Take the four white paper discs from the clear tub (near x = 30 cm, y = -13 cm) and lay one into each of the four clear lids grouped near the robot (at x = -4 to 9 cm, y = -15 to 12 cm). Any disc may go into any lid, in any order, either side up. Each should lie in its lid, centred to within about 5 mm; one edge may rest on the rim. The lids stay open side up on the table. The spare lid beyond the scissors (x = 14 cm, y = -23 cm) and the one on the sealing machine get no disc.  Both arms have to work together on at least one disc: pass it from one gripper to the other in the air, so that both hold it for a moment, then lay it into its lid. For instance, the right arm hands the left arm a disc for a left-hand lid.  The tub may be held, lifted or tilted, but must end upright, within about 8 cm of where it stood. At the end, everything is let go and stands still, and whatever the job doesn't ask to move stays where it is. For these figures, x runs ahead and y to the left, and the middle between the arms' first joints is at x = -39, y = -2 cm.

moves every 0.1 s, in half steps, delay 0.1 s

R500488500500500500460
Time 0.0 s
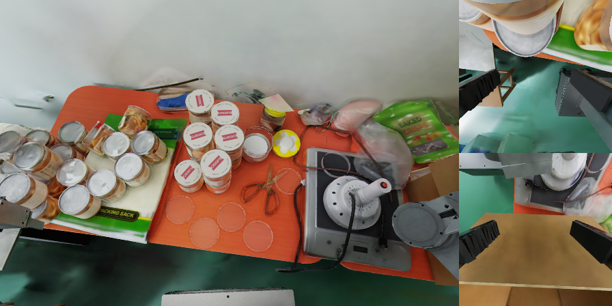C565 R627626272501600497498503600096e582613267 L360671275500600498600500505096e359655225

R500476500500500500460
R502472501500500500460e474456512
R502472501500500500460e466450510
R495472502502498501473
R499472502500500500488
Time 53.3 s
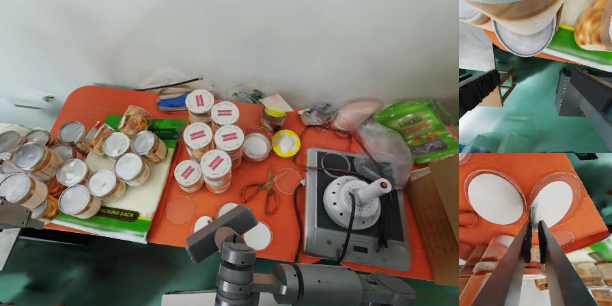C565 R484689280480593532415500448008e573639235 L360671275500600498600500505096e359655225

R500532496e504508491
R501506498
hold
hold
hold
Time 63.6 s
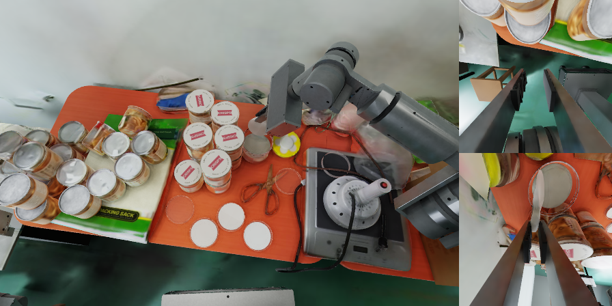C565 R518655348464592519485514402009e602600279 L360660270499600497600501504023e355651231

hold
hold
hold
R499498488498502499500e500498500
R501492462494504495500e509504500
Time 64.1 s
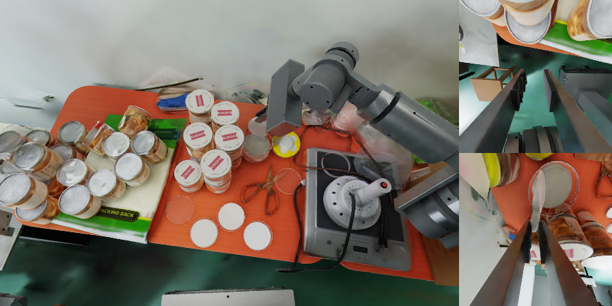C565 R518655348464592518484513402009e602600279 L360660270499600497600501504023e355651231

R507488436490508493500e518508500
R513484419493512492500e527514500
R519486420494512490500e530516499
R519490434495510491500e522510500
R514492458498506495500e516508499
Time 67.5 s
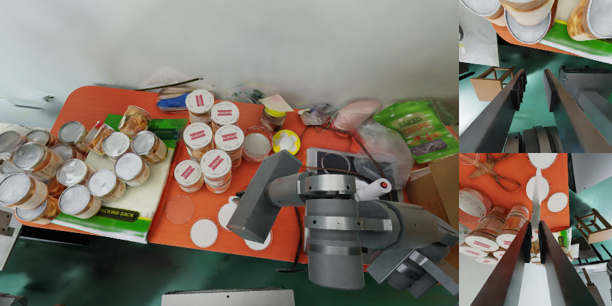C565 R501646287468593519449500414009e590622263 L363660271499600499600501504023e360651231

L674500545524520496500e592506508
L715488539529524494500e609504505
L710478521529524490500e605498500
L639480504518518491500e568498498
L553492497506508496500e527498500
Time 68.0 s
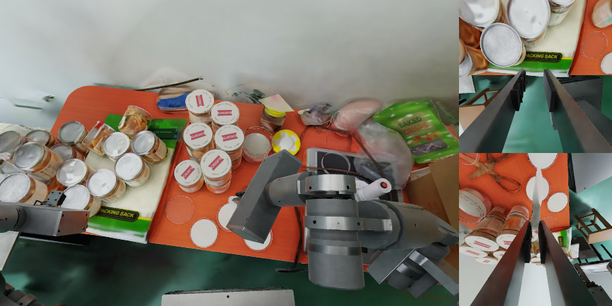C565 R501646287468593519449500414009e590622263 L410656279508597522599495485023e378652232

L509498500
hold
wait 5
L509502504502500501500e503500499
L532508516509502504500e510502494
L560516527517506506500e516504486
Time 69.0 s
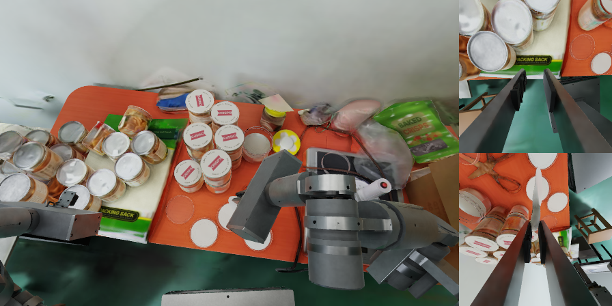C565 R501646287468593519449500414009e590622263 L414657281507596526599497484022e382652231

L585520535524512510500e520506481
L609520536534516512500e528508476
L632516531542522514500e531510469
L650508521548532515500e534510468
L660498501550538511500e533510465
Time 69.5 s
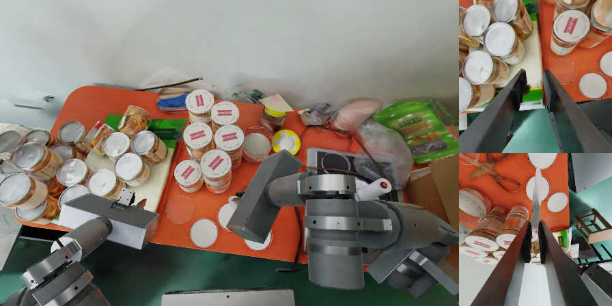C565 R501646287468593519449500414009e590622263 L443660290504584554595514470022e389654225

L669488478551542510500e534508463
L660484456545542509500e532506467
L643482445539538506500e528504471
L611482446531532504500e521504479
L562492464516518503500e512502488
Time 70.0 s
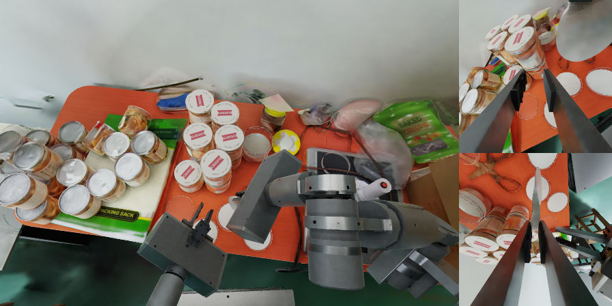C565 R501646287468593519449500414009e590622263 L487655281527553580576540448022e396655217

L522498486504506500500e507500495
L504500497
hold
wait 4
L515502519499498502500e520490510
L541508552496492504500e552474526
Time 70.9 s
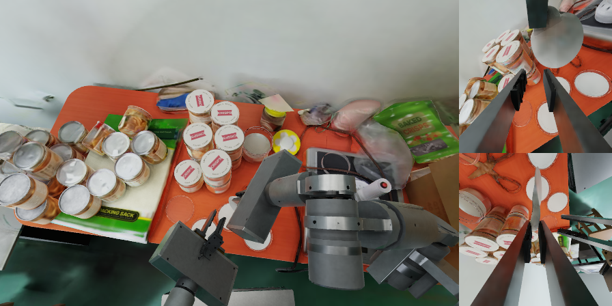C565 R501646287468593519449500414009e590622263 L491655280529551581574541447022e398655216

L544506555494492504500e557470528
L521498526e525486512
L504498506
hold
hold
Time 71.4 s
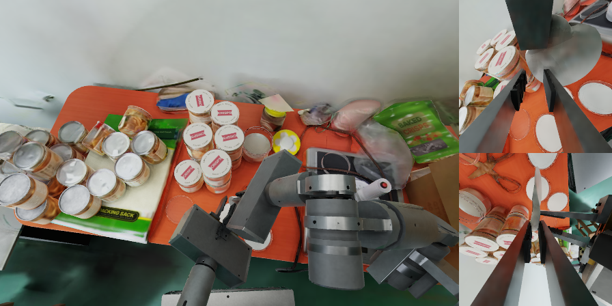C565 R501646287468593519449500414009e590622263 L497656288525554580575541449022e406651220

hold
L500500500500500500485
L500500500500500500485
hold
hold
hold
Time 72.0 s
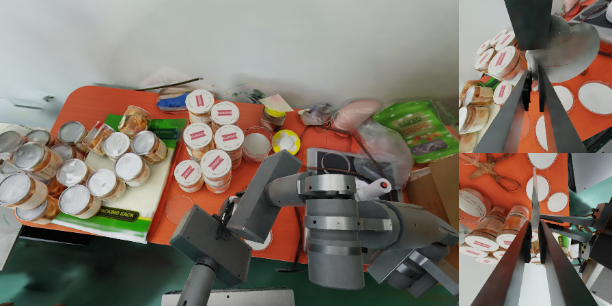C565 R501646287468593519449500414009e590622264 L497656288525554580575541449008e406651220

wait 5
R500488500500500500521
R500476500500500500521
R498472499501500503506
R498472499e481498493
R500472500e476498490
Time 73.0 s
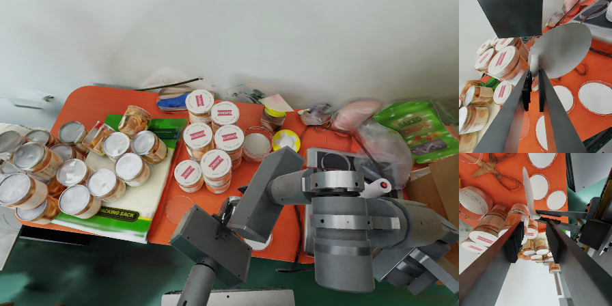C565 R501641287468593519449500414029e588620264 L497656288525554580575541449008e406651220

R496474498
R497472501
R500476500
R500490500e486500493
Re488506492
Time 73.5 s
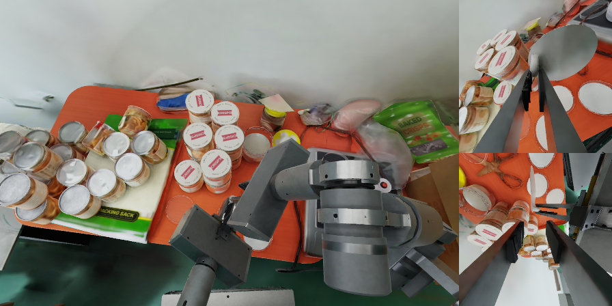C565 R501635287467593519449500414029e585618264 L497656288525554580575541449008e406651220

hold
hold
hold
hold
hold
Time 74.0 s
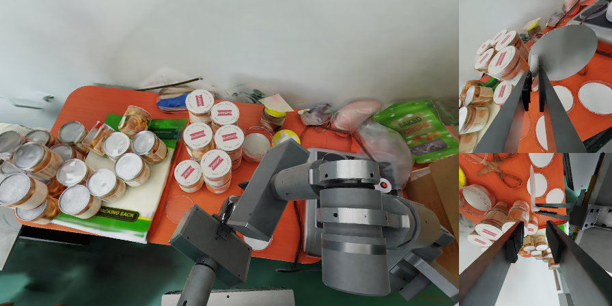C565 R501635287467593519450500414029e584619263 L497656288525554580575541449008e406651221

L500500500501502503500e498498504
L497500501502508510500e493496514
L496500503502516519500e486490529
L494502504502524528500e479486543
L489502504506532534500e473482551
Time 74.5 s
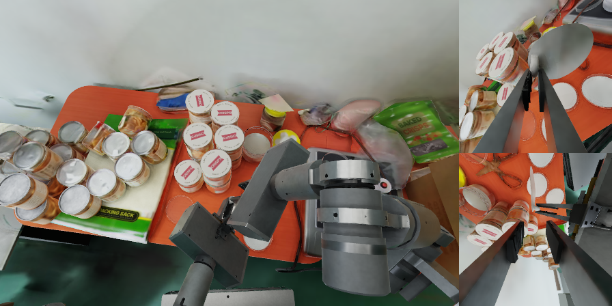C565 R501635287467593519450500414029e584619263 L496657288527557578562551441008e403649226

L483504503506536538500e466476559
L478508500505538545500e466470564
L471508499506542547500e465466563
L465512498506542547500e461464561
L461514498506540547500e463464557
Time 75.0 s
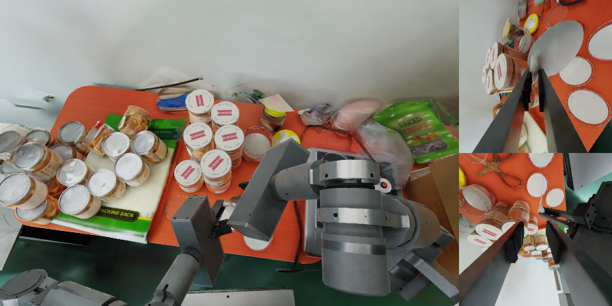C565 R501635287467593519450500414029e584619263 L489660287529566569511570429008e394642241

L459514498504540546500e464464551
L459514498503534539500e467466544
L461512498502528532500e472470535
L470508498501522525500e479478525
L482504500502512514500e488486514
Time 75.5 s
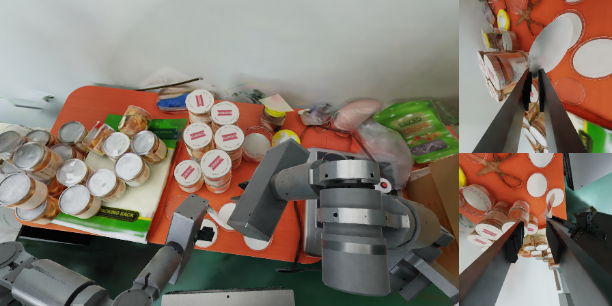C565 R501635287467593519450500414029e584619263 L479663286525574563465567434008e387634251

L493502501502504505500e496496504
hold
hold
hold
hold
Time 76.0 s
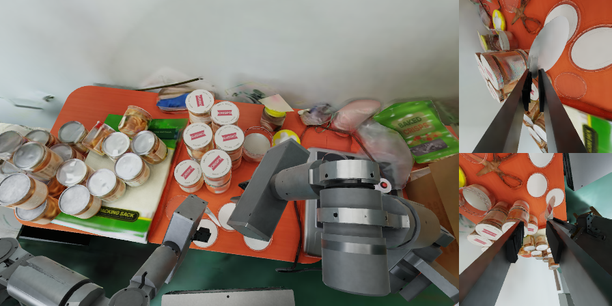C565 R501635287467593519450500414029e584619263 L479664286524574563463567436008e385633253

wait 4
L497502501499502502500e499498502
L492504503500508509500e496496504
L484506505503514517500e494492508
L476508508506520525500e490488511
L470510512505526531500e488486514
L464510514503528535500e486484515
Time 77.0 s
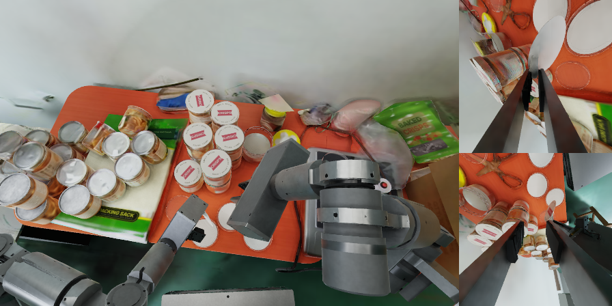C565 R501635287467593519450500414029e584619263 L473666288520577561440559445008e383630255

L457510515503532539500e485480517
L455512514504534542500e482478518
L454510515502534541500e482478518
L453508515499536542500e480480517
L456506512498534539500e481480515
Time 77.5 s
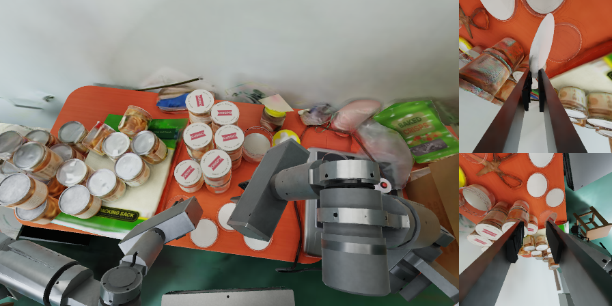C565 R501635287467593519450500414029e584619263 L461669291507581558408528473008e378625260

L459506511497530534500e484482514
L462504510497528530500e483484512
L470502507499524524500e487486509
L477502506498516517500e492490507
L485502504497508510500e496494504
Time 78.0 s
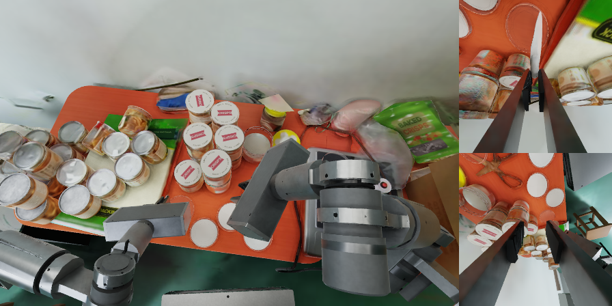C565 R501635287467593519450500414029e584619263 L452670293499584555400502496008e375621263

L495500502e501498503
hold
hold
hold
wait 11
L521516502e520504496
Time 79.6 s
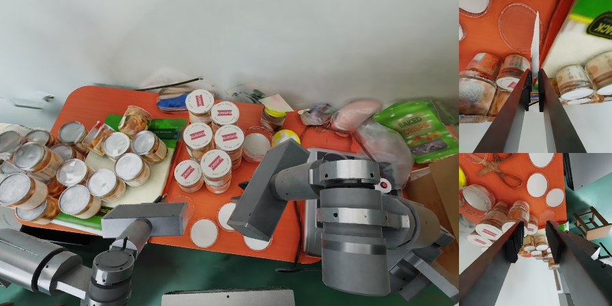C565 R501635287467593519450500414029e584619263 L451670293499584554400500497008e377621263

L567552504e559512489
L594574504e585516482
L573556500e569512483
L530522497e530504493
L507504499
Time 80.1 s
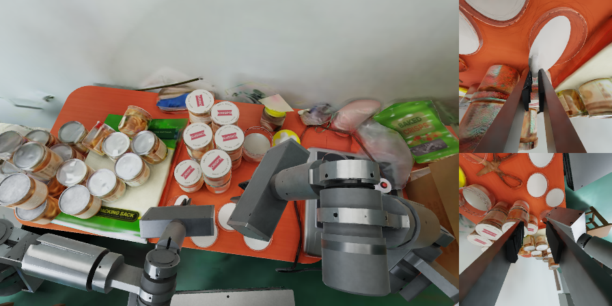C565 R501635287467593519450500414029e584619263 L467682294499584554400500497008e388623260

hold
hold
hold
hold
L497520501e498508495
L494560504e491520487
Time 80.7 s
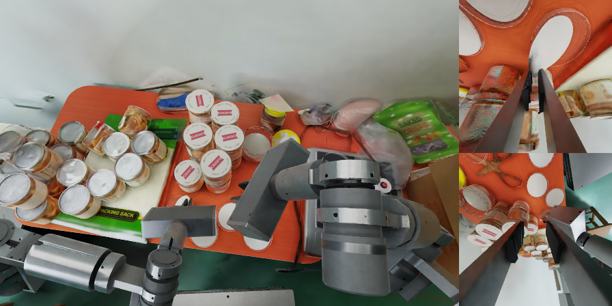C565 R501635287467593519450500414029e584619263 L467684295499584554400501497008e388624260

L489566504e490522484
L491530500e495512493
L497506501
hold
hold
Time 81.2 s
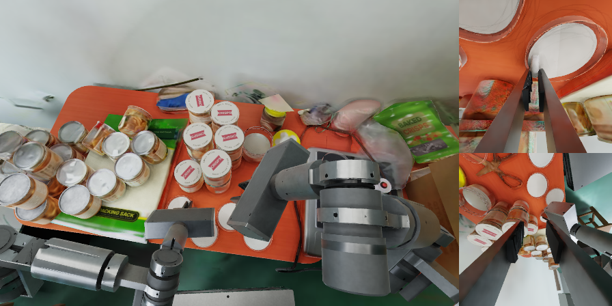C565 R501635287467593519450500414029e584619263 L466693295499584554400500497008e387627258

hold
hold
hold
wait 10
L500488500500500500521
L500476500500500500521
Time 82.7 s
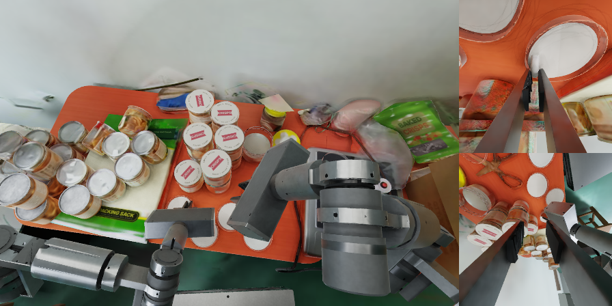C565 R501635287467593519450500414029e584619263 L466692295499584554400500497023e387626258

L500472500500500500506
L500478500
L502490501
hold
hold
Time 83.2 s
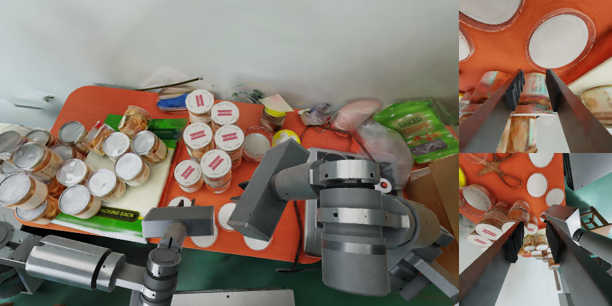C565 R501635287467593519450500414029e584619263 L466687295498584554400500497029e386624260

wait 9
L492486494e495498502
L474454480e479492510
L452420472e465484516
L438404467e456480516
L440410473e460482514
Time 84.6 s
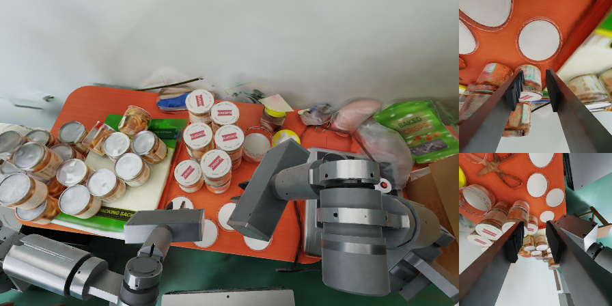C565 R501635287467593519450500414029e584619263 L458675290498584554400500497029e382623261

L459440484e473488509
L483478494e489496504
L496496498
hold
hold
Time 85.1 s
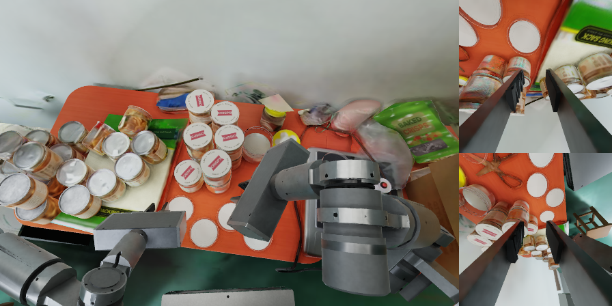C565 R501635287467593519450500414029e584619263 L451665287499584554400500497029e377620263

hold
hold
hold
hold
hold
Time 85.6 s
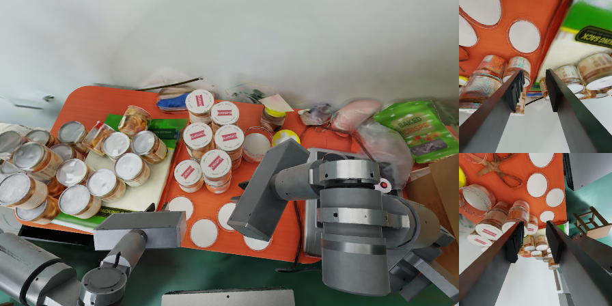C565 R501635287467593519450500414029e584619263 L451665287499584554400500497029e377620263

hold
hold
hold
hold
hold
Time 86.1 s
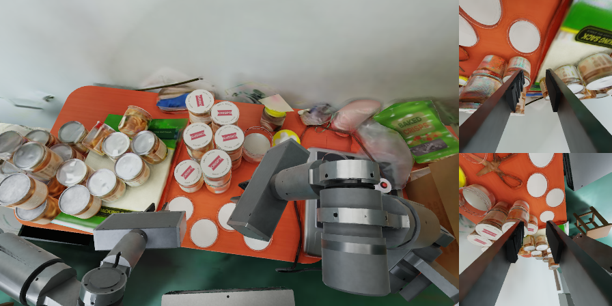C565 R501635287467593519450500414029e584619263 L451665287499584554400500497029e377620263

done
